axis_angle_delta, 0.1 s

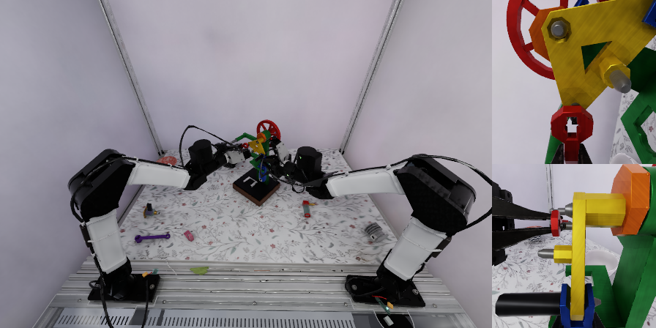R 377 -54 231, 67 74 -12, 74 -67 2, 18. L 430 46 261, 75 -66 1, -25 -29 -92, 9. Camera -176 4 666, 77 2 -64, 1 -100 -2

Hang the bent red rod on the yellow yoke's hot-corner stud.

right position: 0.0 0.0 0.0; gripper: 1.5
left position: -0.1 -0.1 -0.2; rotation: -0.26 0.96 0.11 0.6; gripper: 0.0
